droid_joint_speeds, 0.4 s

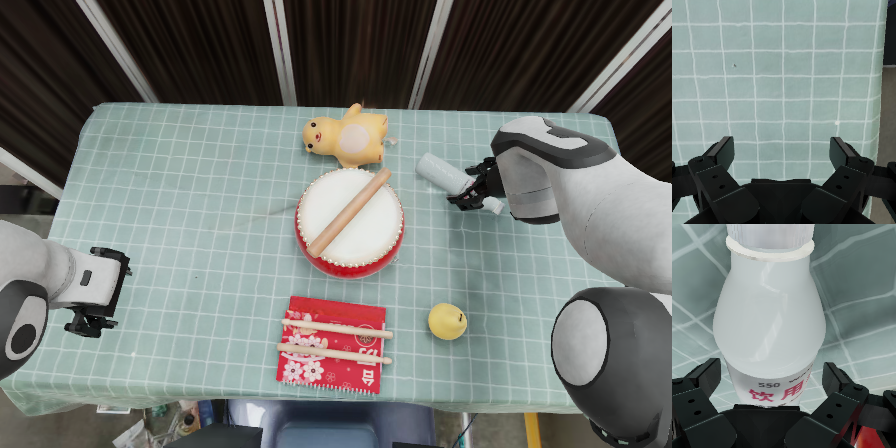R joints -11 42 4 -102 57 144 19, 684 -268 30, 29 49 -82, -87 50 0, 85. L joints -21 -24 51 -160 30 141 49, 330 402 153, 0 0 -100, -100 0 0, 84. Camera 248 -5 844, 35 3 -93, 9 -100 0

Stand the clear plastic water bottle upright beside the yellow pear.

[0.01, -0.01, -0.01, 0.00, 0.01, 0.00, 0.00, 0.00, 0.00, 0.00, 0.00, 0.00, 0.00, 0.00, 0.00, 0.00]
